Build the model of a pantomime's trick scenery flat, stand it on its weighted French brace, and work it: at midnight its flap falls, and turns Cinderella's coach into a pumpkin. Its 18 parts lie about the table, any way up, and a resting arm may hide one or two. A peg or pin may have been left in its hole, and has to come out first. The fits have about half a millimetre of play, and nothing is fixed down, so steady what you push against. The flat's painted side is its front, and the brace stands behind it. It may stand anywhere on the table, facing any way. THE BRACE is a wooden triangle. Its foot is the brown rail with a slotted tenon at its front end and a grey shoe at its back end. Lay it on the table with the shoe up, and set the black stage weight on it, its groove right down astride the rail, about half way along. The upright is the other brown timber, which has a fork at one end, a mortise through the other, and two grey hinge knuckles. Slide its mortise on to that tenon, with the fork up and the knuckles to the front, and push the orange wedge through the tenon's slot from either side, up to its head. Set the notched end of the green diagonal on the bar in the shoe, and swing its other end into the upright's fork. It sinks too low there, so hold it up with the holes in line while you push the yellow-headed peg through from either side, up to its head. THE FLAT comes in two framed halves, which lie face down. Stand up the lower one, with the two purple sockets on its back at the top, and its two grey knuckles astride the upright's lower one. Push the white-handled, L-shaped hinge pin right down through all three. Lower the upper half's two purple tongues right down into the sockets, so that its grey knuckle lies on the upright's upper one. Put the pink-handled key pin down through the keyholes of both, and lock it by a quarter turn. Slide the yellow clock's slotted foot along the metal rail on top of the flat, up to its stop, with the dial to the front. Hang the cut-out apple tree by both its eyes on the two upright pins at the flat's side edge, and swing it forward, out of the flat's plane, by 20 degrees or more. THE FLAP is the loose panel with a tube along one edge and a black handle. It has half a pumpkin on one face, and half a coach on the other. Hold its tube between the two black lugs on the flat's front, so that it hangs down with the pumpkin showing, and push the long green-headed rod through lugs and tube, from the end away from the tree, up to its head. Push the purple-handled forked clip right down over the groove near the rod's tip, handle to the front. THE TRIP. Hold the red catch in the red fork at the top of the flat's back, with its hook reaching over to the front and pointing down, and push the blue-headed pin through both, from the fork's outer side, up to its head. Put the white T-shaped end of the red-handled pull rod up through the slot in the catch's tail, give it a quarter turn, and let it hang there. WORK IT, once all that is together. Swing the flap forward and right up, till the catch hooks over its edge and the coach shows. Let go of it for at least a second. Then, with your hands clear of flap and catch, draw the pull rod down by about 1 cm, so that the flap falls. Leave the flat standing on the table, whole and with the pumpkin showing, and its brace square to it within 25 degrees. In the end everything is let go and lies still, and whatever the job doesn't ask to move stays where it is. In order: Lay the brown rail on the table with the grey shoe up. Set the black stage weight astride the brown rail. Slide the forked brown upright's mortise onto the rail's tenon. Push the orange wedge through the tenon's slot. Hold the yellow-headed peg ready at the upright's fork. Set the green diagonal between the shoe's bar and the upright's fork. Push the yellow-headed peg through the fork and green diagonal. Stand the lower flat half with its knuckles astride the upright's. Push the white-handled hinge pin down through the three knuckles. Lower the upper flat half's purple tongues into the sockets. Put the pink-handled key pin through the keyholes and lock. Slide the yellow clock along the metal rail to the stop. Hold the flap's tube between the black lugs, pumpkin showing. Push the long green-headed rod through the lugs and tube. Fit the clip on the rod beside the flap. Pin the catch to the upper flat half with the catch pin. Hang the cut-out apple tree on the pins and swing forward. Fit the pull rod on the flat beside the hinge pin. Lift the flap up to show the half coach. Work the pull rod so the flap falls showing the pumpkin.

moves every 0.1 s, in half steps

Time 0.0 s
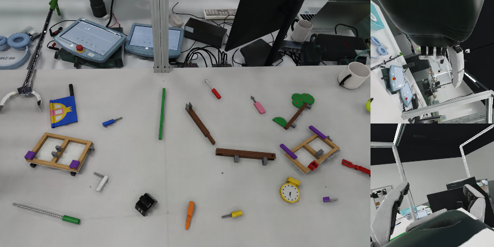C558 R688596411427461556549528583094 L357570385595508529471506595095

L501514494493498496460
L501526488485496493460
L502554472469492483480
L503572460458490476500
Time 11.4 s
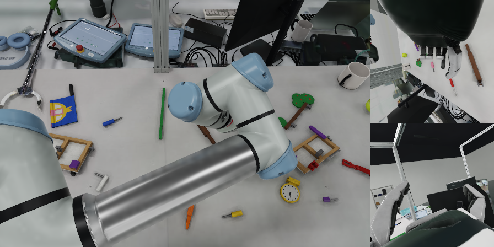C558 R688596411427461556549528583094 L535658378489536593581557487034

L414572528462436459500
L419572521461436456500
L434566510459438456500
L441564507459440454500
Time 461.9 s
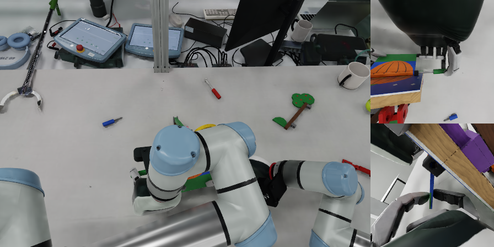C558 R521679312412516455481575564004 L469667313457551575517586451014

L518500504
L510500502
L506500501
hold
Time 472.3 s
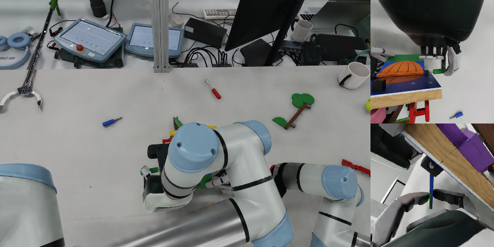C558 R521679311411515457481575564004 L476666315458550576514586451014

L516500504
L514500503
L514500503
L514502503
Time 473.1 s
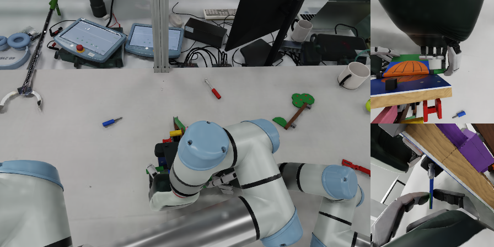C558 R521679311411515457481575564005 L479666316458550576514586451014

hold
R500500500500500500514 L502502498500500500514
R500500500500500500508 L502502498500500500506
L502500500
L500500500
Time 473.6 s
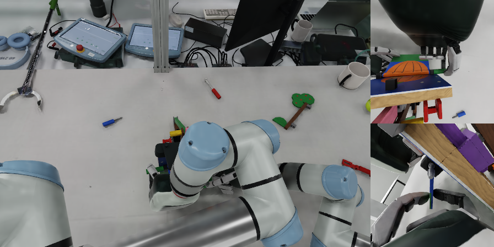C558 R521679311411515457481575564006 L480666316458550576514586451015

hold
hold
R504498501500500500515 L500498498500500500515
R508496502500500500515 L503494495500500500515
R507494504500500500509 L501494496500500500509
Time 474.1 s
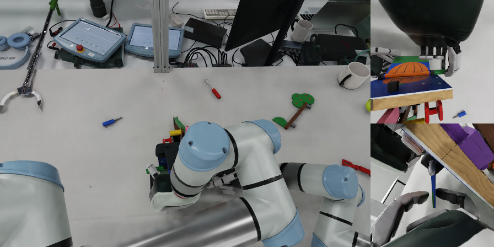C558 R522679311411515457482575564014 L480666315459550576514586451022

R503494503502500502505 L498496498500500500505
R502496502
L494500499
L492502498
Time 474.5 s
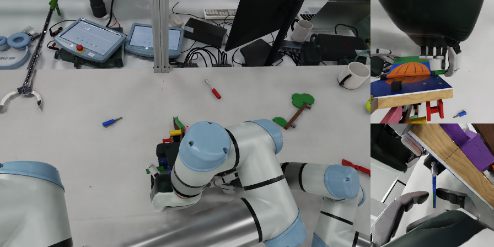C558 R522678311411514457481574564014 L481665315459550576515586451023

L492502498
L496502501
hold
hold
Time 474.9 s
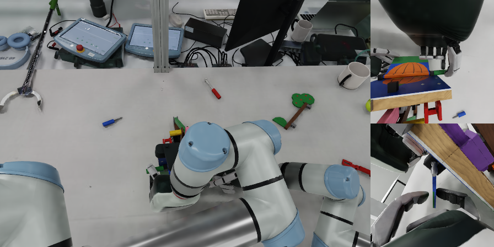C558 R522678311411514457481574564014 L480666315459550576514586451023

hold
hold
R515498507 L507490487
R527496514 L514484474
R550492526498502500515 L526468459
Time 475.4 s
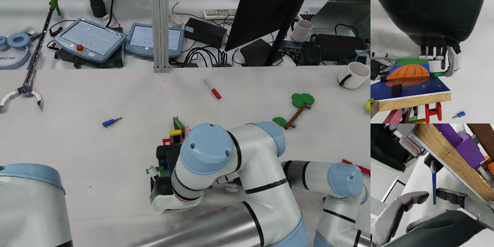C558 R524678313411514457481574564014 L481664313459550576515586451023

R558490534498502498515 L531462454
R561490549497510497509 L544430471504496501500
R551492557497518497505 L547410492508492502500
R551492571494528499500 L546368515516484504500
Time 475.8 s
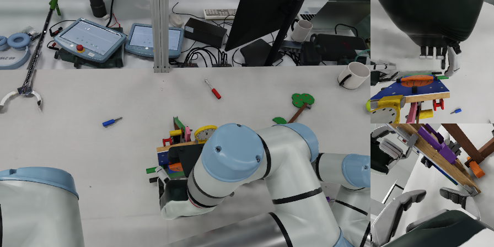C558 R536676322408515464487576564026 L488651309455547576516588454023

R554488580495532497500 L540344521519478506500
R566484597495538497500 L516326530525470508500
R575482605495544497500 L494326534529464509500
R591480621494550499500 L466330533533456508500
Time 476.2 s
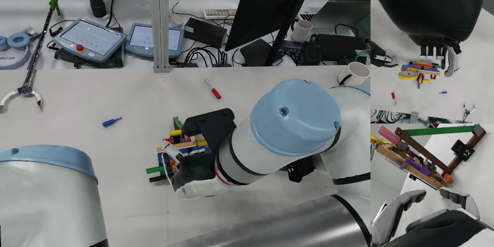C558 R548674340402516488505578562026 L490621314439533572518594473023

R600478627494554501500 L452334530535452508500
R610474630494556501500 L435340526539448509500
R615472627496556501500 L429346523541446509500
R622472620496556501500 L423350515546444506500
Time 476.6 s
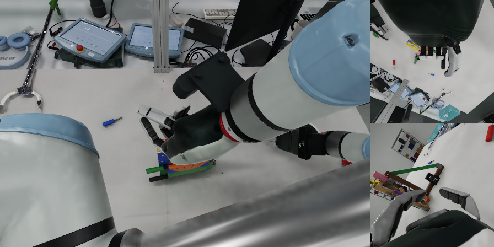C558 R569669364404516522525580554026 L479592319416513553517598503023

R627472617497558503500 L422350509546444504500
R632472606497560505500 L422352501551444503500
R637472599497560505500 L423352495551442503500
R644478586496562507500 L425354489555442502500
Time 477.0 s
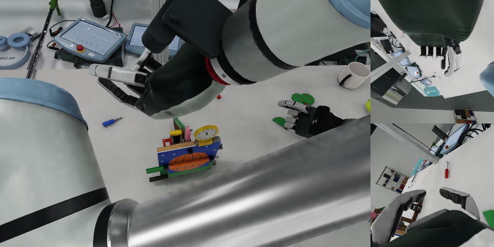C558 R594665383419514556541583539026 L464565319402499521507592538023

R650484581496562507500 L426352483557442503500
R653494566496564507500 L430352476558446505500
R658502554495564505500 L431350472558448505500
R663518531494564501500 L432348464554452508500
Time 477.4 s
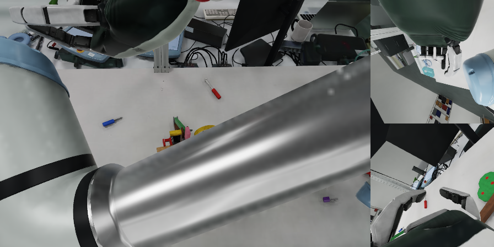C558 R623665394447514584550585517026 L451538314401495485486572568023

R662524518494562499500 L434348458551454512500
R667536495494558492500 L436346447537460519500
R666538482492554488500 L438346439528464523500
R662540463488550479500 L439356425502472525500
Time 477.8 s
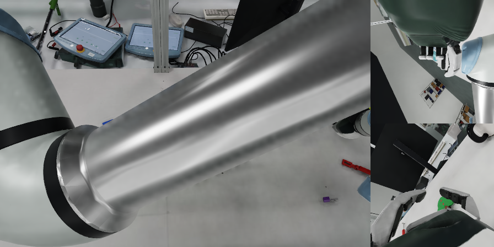C558 R654671393482520596557582494026 L439510304409490459460553575023

R663540451487548477500 L441366417486476527500
R650532436484542472500 L451424407448482521500
R642528426482538471500 L463472403423482515500
R624522413478534470500 L501546406407478503500
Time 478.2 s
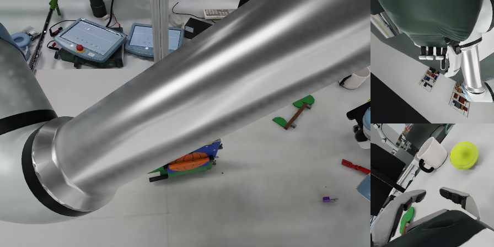C558 R682677381513531594565569469026 L431498287417464456445568549023

R609518408476532472500 L535584411410474500500
R591514398473530475500 L574602416415466497500
R580510393470528477500 L590594418418462498500
R565510384469526483500 L612576423420456498500
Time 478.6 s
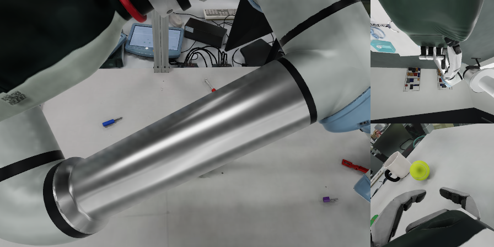C558 R700680362536542583567551445026 L444515272425444465442581494023

R556510379467524484500 L621568427421454494500
R546510371466524488500 L634556436427450489500
R545512367466524488500 L638552443432448484500
R537510357465524492500 L645548449443444479500
